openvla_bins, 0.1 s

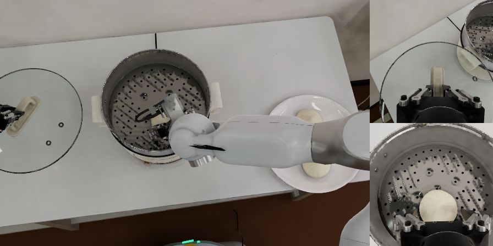R -48 -6 1118, -22 -11 97, 88 -46 15, 90. L -407 -28 990, 23 -10 97, 87 47 -15, 18. Camera 1241, 0 -31 -95

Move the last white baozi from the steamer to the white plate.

127 127 133 128 128 128 251 128 128 128 128 128 128 0
